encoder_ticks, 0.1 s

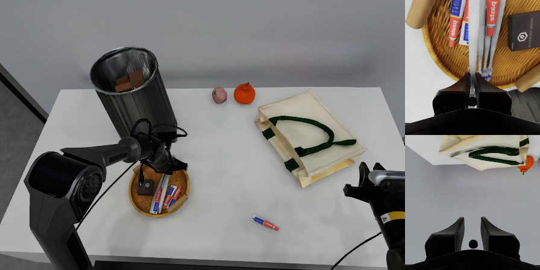R joints -11 55 -9 -6 -22 4, 276 -318 271, 95 -6 -31, 6 100 1, 24. L joints -19 114 -58 9 28 -18, 350 200 76, 18 -2 -98, 13 99 0, 6. Camera -9 7 851, 54 10 -84, 7 -99 -8
1922,2676,1949,1975,1800,2098,24,1829,3347,1383,2145,2371,1849,6

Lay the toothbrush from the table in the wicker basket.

1922,2676,1949,1975,1800,2098,24,1838,3393,1405,2179,2304,1810,2
